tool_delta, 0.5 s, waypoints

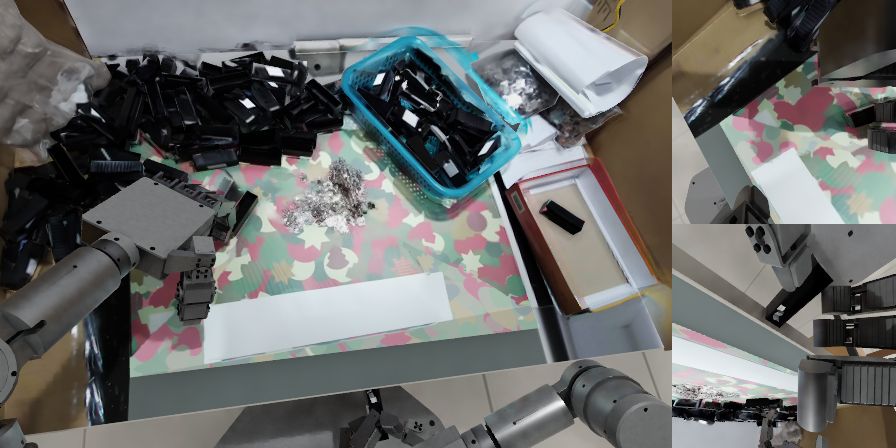R 145 665 -51, -26 77 58, 96 16 22, 17, tips -60 -76 128, -63 -103 127, -35 -108 115, -6 -90 64. L -121 573 145, 2 86 -51, -10 51 85, 124, tips -62 50 146, -93 189 127, -72 217 120, -11 105 34. Camera 655, 12 92 36, 99 -13 0

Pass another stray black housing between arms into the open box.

R500500500500500500499t501500500i500501500m500500499r500500499 L503497502501501502501t500500500m500499500r500500499
